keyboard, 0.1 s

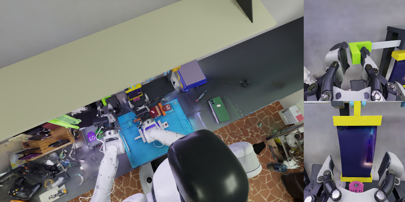R -92 1011 307, -40 -31 86, 91 0 42, 100. L -250 903 245, -21 -26 94, 97 1 22, 22. Camera 1228, 0 96 27, 100 0 0

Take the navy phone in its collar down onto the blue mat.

R> a4 f1 w9 L> x1
